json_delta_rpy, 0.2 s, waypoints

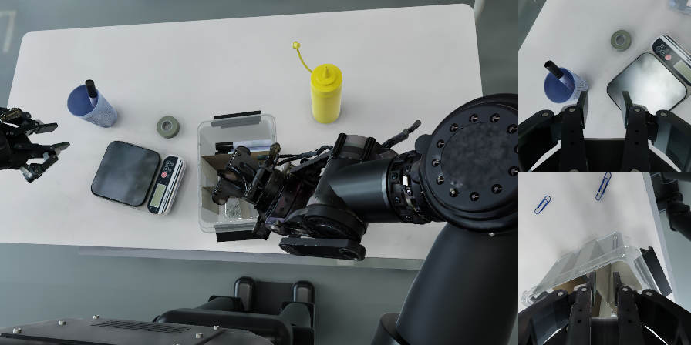R 284 -99 160, 17 20 -96, -91 40 -8, 23. L 375 310 237, 47 -22 -86, -78 -55 -29, 38. Camera 161 -193 851, 24 17 -95, 7 -98 -16

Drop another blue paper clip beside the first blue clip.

{"right": {"position": {"x": -2.8, "y": -32.9, "z": -3.9}, "rotation": {"roll": 2.5, "pitch": -1.4, "yaw": -6.3}, "grip": 0.27}, "left": {"position": {"x": 0.1, "y": -0.2, "z": 0.2}}}
